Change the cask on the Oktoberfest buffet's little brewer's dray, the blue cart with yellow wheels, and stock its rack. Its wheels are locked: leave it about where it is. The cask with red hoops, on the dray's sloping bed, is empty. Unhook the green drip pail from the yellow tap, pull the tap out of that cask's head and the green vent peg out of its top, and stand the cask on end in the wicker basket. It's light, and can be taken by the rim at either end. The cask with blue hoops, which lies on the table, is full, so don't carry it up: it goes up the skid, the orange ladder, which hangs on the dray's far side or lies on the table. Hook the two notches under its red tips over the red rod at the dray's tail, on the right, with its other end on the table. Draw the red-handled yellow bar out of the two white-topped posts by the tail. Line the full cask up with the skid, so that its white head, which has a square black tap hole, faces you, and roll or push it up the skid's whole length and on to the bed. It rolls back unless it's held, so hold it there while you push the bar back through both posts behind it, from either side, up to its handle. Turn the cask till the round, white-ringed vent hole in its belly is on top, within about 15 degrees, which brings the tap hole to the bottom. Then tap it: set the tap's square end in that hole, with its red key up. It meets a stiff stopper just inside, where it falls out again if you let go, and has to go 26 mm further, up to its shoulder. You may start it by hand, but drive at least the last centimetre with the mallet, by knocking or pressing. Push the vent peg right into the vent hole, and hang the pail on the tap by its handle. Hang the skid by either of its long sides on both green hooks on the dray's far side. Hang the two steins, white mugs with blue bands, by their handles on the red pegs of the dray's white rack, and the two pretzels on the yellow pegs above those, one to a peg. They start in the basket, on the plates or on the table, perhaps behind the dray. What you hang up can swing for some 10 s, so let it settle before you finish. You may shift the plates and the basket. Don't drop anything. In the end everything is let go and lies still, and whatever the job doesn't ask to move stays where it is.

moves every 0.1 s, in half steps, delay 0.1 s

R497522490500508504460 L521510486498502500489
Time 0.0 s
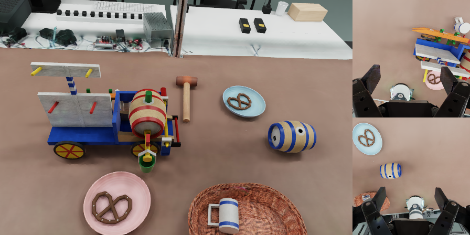C548 R672564423499599490600501496086e674518313 L401565398499600494596503528086e411516285

R494542479497518508460 L543522472496502502489
R491564469497526510460 L564532456494504501489
R488574459499530514460 L579536443494502501500
R487576449499534516473 L582534435496502502500
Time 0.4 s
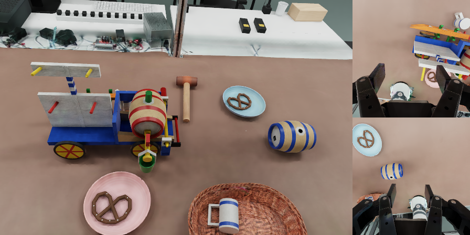C548 R671572422496599488599503487045e675517312 L408569395498599490597505525074e412516284

R488550451501526514481 L559522447
R489548447501526514494 L557524447500500500500
R487550447501528514500 L561528445500500500500
R483560444499532514500 L571534442498500500500
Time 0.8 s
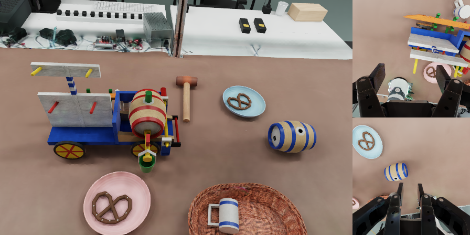C548 R670581418489598487596508475026e676516307 L416573389496599487597507523074e414515279

R486550451499528512500 L563528451
R486554451499528512500 L565530450498500500500
R486556451499530514500 L567532450498500498500
R485562448499532516500 L575536444498502498500
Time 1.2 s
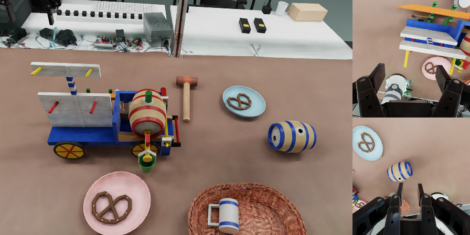C548 R669590413483597486592511462026e676516303 L426578382495599484597508521074e415515275

R488548453499526512500 L562528453
R488550453499528512500 L563530451498500500500
R486550451497530514500 L565532450498500500500
R485558448497534514500 L573536446496500498500
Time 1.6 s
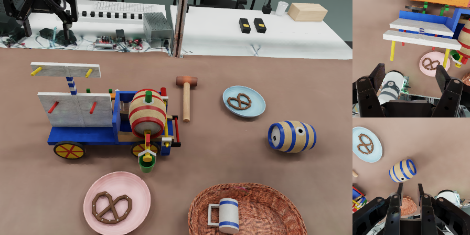C548 R668600409476596485586514451026e677515300 L435583377494598481598509519074e416515272

R488546455497528512500 L560530457
R488548455497528512500 L562532455498500498500
R486548455495530512500 L564532454498500498500
R484556452495532514500 L573538448498502500500
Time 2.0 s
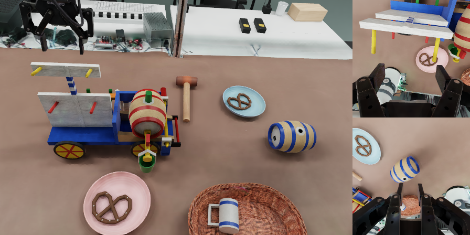C548 R666610403469594484577515438026e677515298 L446590371494597478598510516074e417515271

R488542459497526512500 L560530457
R488546457495528512500 L562532455498500500500
R488546455495530512500 L564532456498500498500
R486554453493534513500 L571538452496500498500
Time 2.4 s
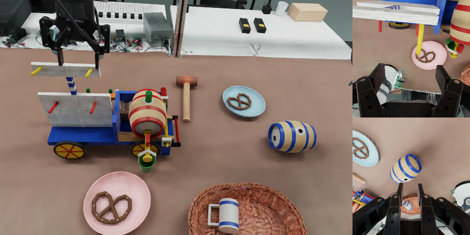C548 R665618399463592484570516430026e678515297 L454594366492597476598511513074e418515270

R488540459495528510500 L558530461
R488542459493528509500 L562534461496500498500
R488544459493528511500 L566538462496500498500
R486552457491532513500 L576544459494502499500
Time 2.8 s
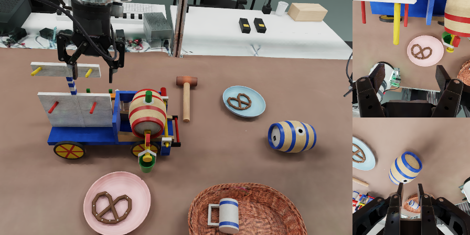C548 R664627394457589483560514421026e678515297 L462599360492596474599512511074e419515270

R489542463493526509500 L563538465
R491548465491526509500 L567540466494502499500
R489552467489528509500 L571540466494500497500
R487562465487532511500 L578546463494500497500
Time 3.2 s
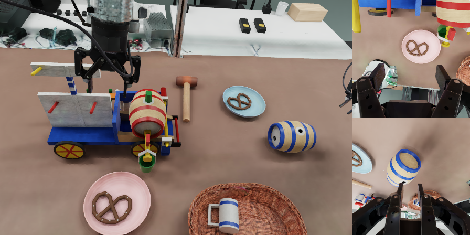C548 R662636388450585484549512413026e678515298 L473606354490595471599513508074e420515272

R493552471489526509500 L563536469
R493558471487526509500 L565538468494500499500
R492560473485526511500 L569540466492502499500
R491568469483530511500 L580546463492502499500
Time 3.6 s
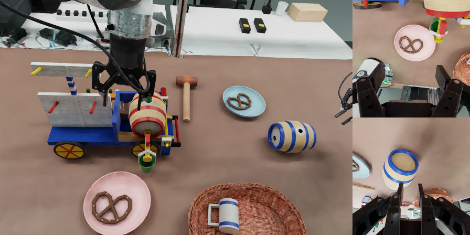C548 R661644384445582484540509409026e679516300 L480611350489595469599513505074e422516275

R494556475487524509500 L567538470494500497500
R492558477489520507500 L571538470494500497500
R488560481491518507500 L573538470492500497500
R484568480491516507500 L581540465492500499500
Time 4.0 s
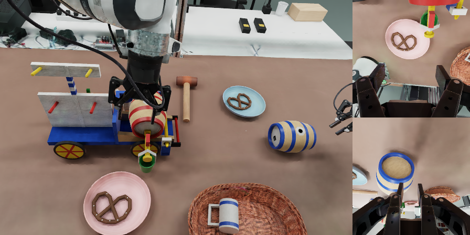C548 R659654380440578484528503404026e679517307 L490618345488594467599514502074e424516281

R487556483493512505500 L571532472492500499500
R487552489498508504500 L575534473492500499500
R484544495 L579534473492502497500
R480542496 L585540469492502499500
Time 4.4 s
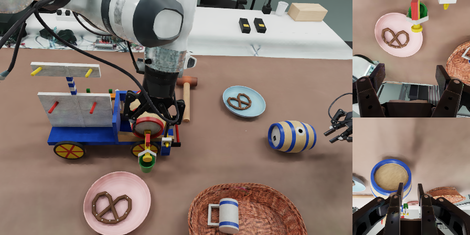C548 R659661378438577485524500403026e678518313 L498624340487593464599514500074e427518286

R482532496 L570532476494500499500
R486520497 L573534474494500499500
R490510499 L574536476494502499500
R492502501 L581540473494504501500
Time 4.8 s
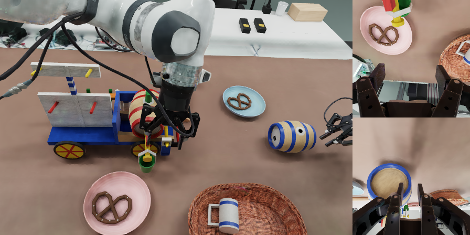C548 R657665377438577484524500403026e678519316 L509630335487591461599513498074e431520293

R492500501 L568532480
R492500501 L570536480496502504500
R492500501 L574540482496504502500
R492500501 L580544479
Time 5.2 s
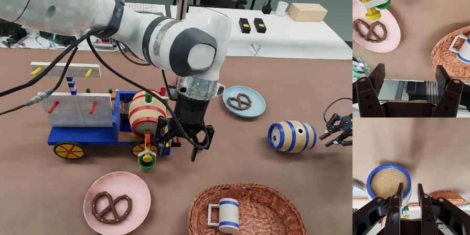C548 R657665377438577484524500403026e678519317 L517635331486590458599513495074e435524299

R492500501 L568536484498504502500
R494500499 L570536480498504504500
R496500498 L574538480498504504500
R498498498 L582542477498504504500
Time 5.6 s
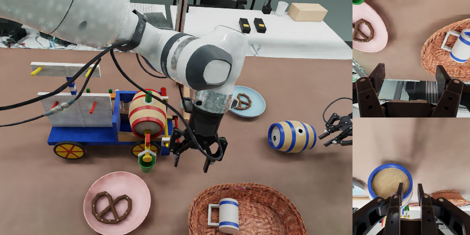C548 R657665378438577485524501403026e678519317 L527641326485589456599513492074e441529305

R498498498 L570534482
L572538482498502502500
L576540483498502502500
L582544479496504502500
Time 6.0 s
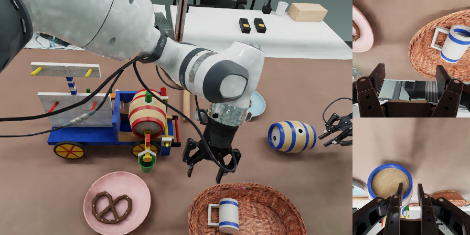C548 R657665378438577485524501403026e678519317 L536646322483587454599514490074e447535310

L570536484
L572538480
L574540480498502504500
L580542479498504504500
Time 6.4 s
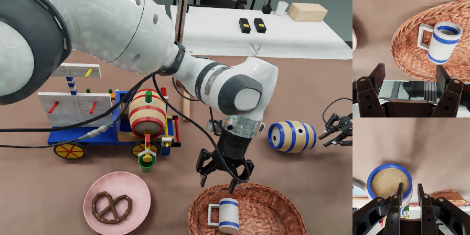C548 R656665378438577486524501403026e678519317 L546652318483586452598513488074e455542314

R500496500 L566534484
R500496500 L556542485
R500496500 L543546488500502504500
R500496500 L535544489
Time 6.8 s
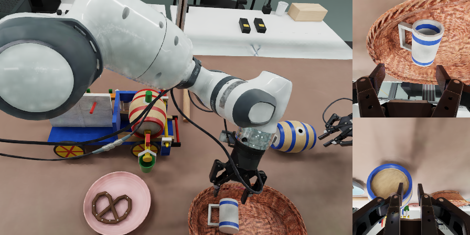C548 R656665378438577486524501403026e678519317 L555659314482585451598512486074e461550316

R500496500 L531540491
R500496500 L527532494502502504500
R500496500 L518528498
R500496500 L512524501
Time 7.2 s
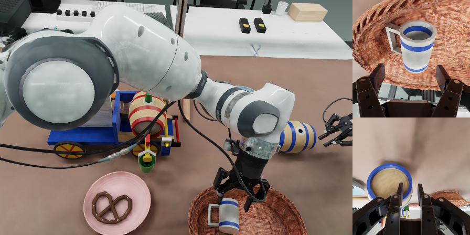C548 R656665378438577486524501403026e678519317 L558664311481584450598513484074e465555317

L508522503
L506520505
L506520505
L506520503
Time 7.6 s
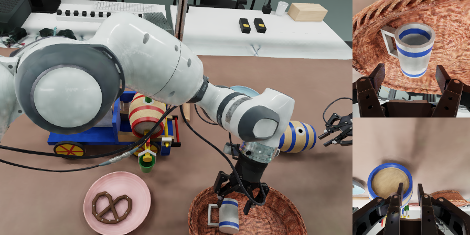C548 R656665378438577486524502403026e678519316 L558668310480584449598513484074e466558317

L506520503
L506516503
L506510503
L506506505
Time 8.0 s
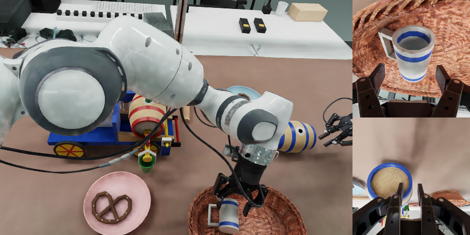C548 R656665378438577486524502403026e678519316 L558669310480584449598513484074e467558317

L505504507506500501500
L504502504
L504502504
L501502506
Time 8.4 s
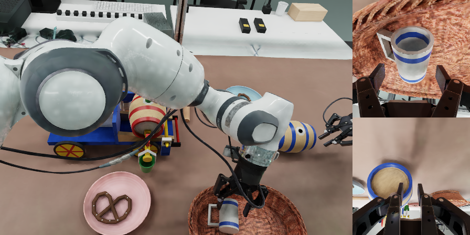C548 R656665378438577486524502403026e678519316 L559670310480584450598513484074e467558317

L502502504
L502502504
L502502504
L502502504
L502500504
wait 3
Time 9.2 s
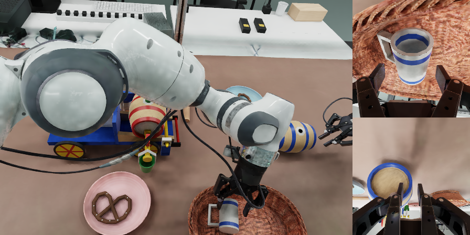C548 R656665378438577486524502403026e678519316 L559670311480585451598514485074e467558317

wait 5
R492510497 L499512492
R484520497 L497522488500498500500
R484520497498500500500 L497522488
R478528494 L495528484
R476532496 L493530483
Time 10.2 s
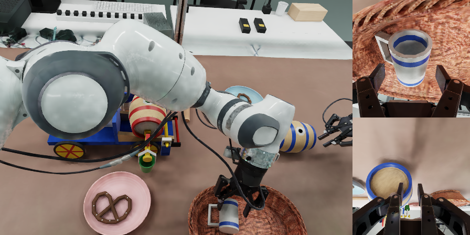C548 R655665377437577486523501403026e677519316 L559672310480585452598514485074e468559317

R476536496 L493530483
R482534496 L493524485
R484534499 L493522485
R484534499 L493522487
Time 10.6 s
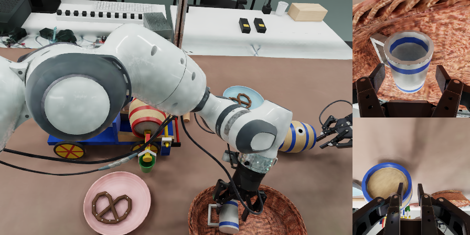C548 R653667376437577486522501402026e677519317 L559675308480585451598514485074e468560317

R482534498 L493522485
R482536498 L493524485
R484532499 L493520487
R488528499 L495514490
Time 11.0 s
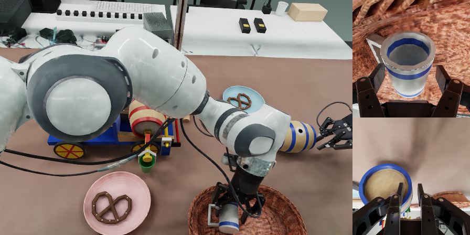C548 R651669376437577486522501402026e676520319 L558677307480585451598514485074e469560317

R492522499 L495510493
R492520501 L496508496
R492518501 L496506496
R492518501 L496506496
R494518501 L496506496
R494518501 L496506496
R494518501 L496506496
R494518501 L494506495
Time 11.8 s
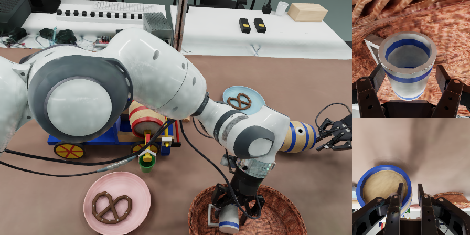C548 R651670376437577486522500402026e676520320 L558678307480585451598514485074e469560317

R494518501 L496504496
R494516501 L496502498
R494514501
R495508506
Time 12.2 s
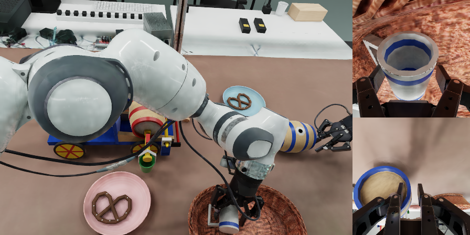C548 R651672375438577485524501403026e676520321 L558678306480585451598514485074e469560317

R497502508
R499498510
R499498510
R499498510
R499498510
R499498510
R499498510
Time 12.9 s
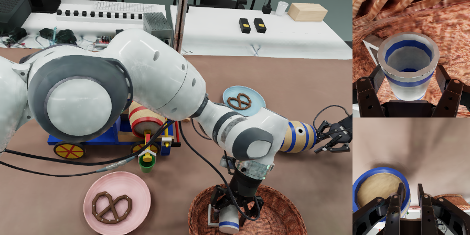C548 R650672375438577485524501403026e675521322 L558679306481585451598514486074e469560317

R499498510
R499500506 L500498498
L500498496
L500498496
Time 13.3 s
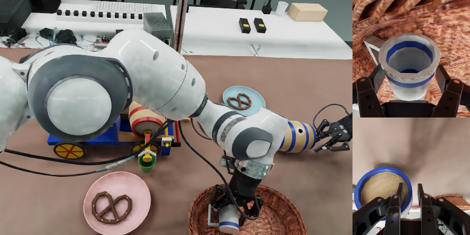C548 R651672376438577486524501403026e675521322 L558679306481585451598514486074e469560317

L500496498
R498500500498500500474 L500496498500500500460
R498500500498500500474 L500496500500500500460
R498500500500500500475 L500496500500500500460
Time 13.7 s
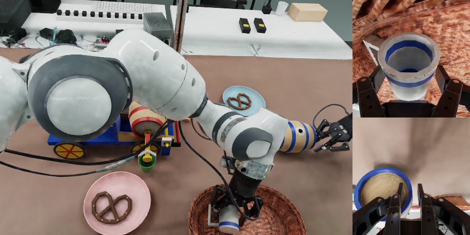C548 R651672376438577486524501403009e675521322 L558679306481585451598514486057e469560317

R498500500500500500491 L500496500500500500460
R498500500498500500493 L500498500500500500460
R498500500498500500493 L500498500500500500460
R498500500498500500493 L500498500500500500460
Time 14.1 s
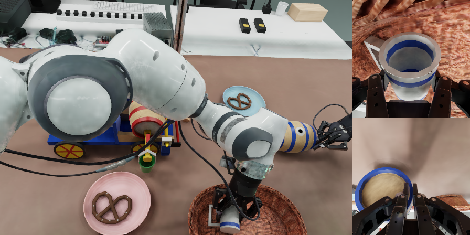C548 R650672376438577485524501403007e675521323 L558679306481585451598514486056e469560317

R498500500
R498500500
R498500500
R498500500
R498500500
R498500500
R498500500
hold
R500500498
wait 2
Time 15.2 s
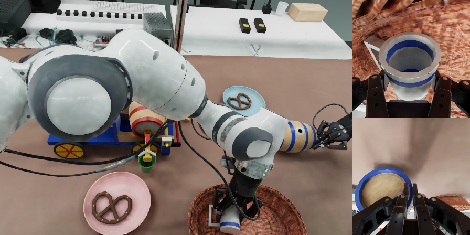C548 R650672376438577485524501403007e675521323 L558678306481585451598514486056e468559317

hold
R502498504496492500493 L500472500
R505496510492486499493 L500448500
R507494515488480499493 L490420497504500502490
R507494517486478499493 L478402494507500507490
R505496512488482499493 L475414492507502509490
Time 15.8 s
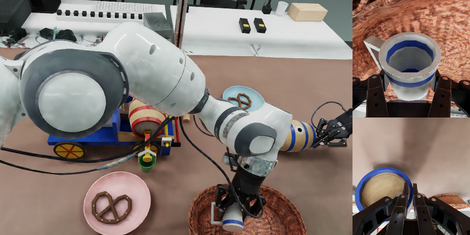C548 R651672379440577478531496405007e675522326 L558671306481586452598514486056e467556315

R507498511490484499493 L459418486513502513490
R507498509490484499493 L445424483519502518490
R507496509490484499493 L437428480522502522490
R507496509488482499493 L425432487528504525490
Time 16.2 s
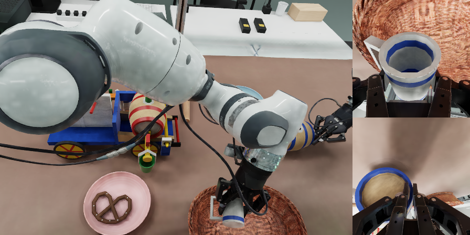C548 R651671382443576468539491408007e675525331 L551657304473588460596524488056e462546309

R507496511488480497493 L418434497532504525490
R507496509488482497493 L421442505532504523490
R507496509488482497493 L414452518532502521490
R507496507490482497493 L409458528532502521490
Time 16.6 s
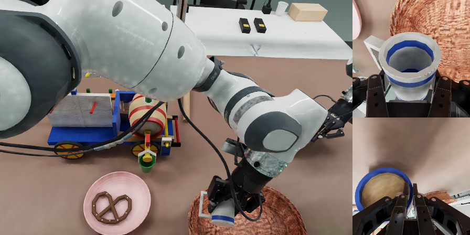C548 R651671384446575461545487412007e674527335 L542650304464589472593535490056e459538304

R507496507490482497493 L409464532532502519490
R507496507490480497493 L406468538532502519490
R507496507488480497493 L406472540532502519490
R507496507488480497493 L404472542532502519490
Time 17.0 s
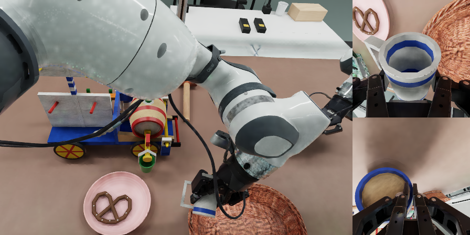C548 R651670387451574454552483417007e673529339 L529646309455589487589545496056e454532298

R508496501490486497493 L431478530523500514490
R508496501492486497493 L431478530523500512490
R508496501492484497493 L427478534525502514490
R508496503490482497493 L416478539529502517490
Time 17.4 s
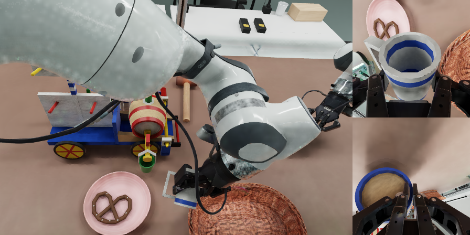C548 R651670389455573448557479421007e672532342 L518644314449586497586551503056e449527293

R508496499492486497493 L435480528523502512490
R508496499490484497493 L433478528525502512490
R508496501492484497493 L427478532527502512490
R508494503490482495493 L416478537531502515490
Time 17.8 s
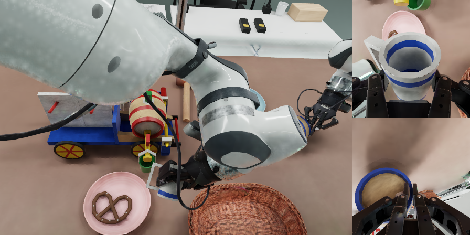C548 R651670390460572443562476426007e671534345 L507643319443582508582556509056e445525290

R508496501492486495493 L435480526523502510490
R510496503492484495493 L433478528523504510490
R510496503492484497493 L429478532525504510490
R510496505492482495493 L418478537531504513490
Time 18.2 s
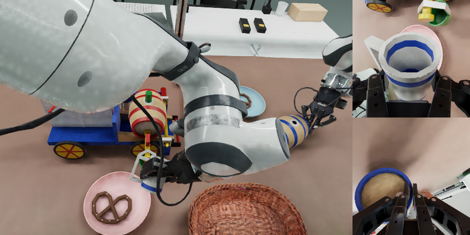C548 R650669392465571439567473431007e669537348 L496642324438577519579559516056e442522286

R510496501492486497493 L440482525523502508490
R510496501492484495493 L438482525523504508490
R510496501492484495493 L433482528525504508490
R510494503492480495493 L423482535531504511490
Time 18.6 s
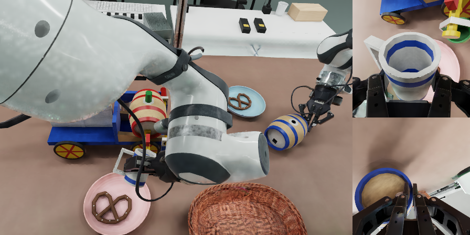C548 R650669394470570435571471436007e668539350 L485641328434570529575561524056e438520283

R510496499492484495493 L442484525523504508490
R512496499492484495493 L440484525523504508490
R512496501492484495493 L435482530525506508490
R510494503494482495493 L425482535529506509490
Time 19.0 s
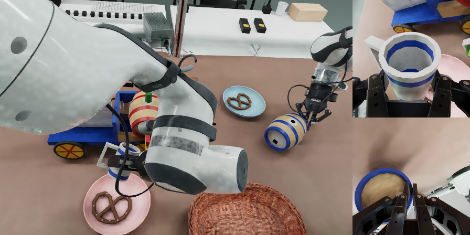C548 R649669396476569432575468442007e666542352 L474641332431562538572562531056e435519280

R512494501494484497493 L443484527522506506490
R512494503494484497493 L439482527522506506490
R512494503494484497493 L437480531526506506490
R512494505494480497493 L426480538530506507490
